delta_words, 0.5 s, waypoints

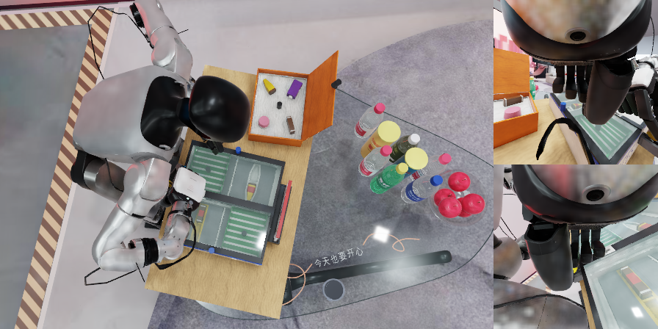R -222 1206 276, -58 80 14, 31 6 95, 17, tips 6 99 210, -9 161 199, -14 78 131, -32 79 122, -52 87 115. L -86 1170 372, -20 79 -58, -58 38 72, 2, tips -59 -114 197, -68 -151 184, -50 -79 119, -66 -79 108, -83 -83 96. Camera 1457, 0 96 27, 100 0 0

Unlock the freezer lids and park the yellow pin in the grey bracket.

R left 6 down 4 away 4 tipaway 1 ccw 1 tipleft 1 close 17i500499500l500500500 L right 0 tipaway 0 close 2t500501500
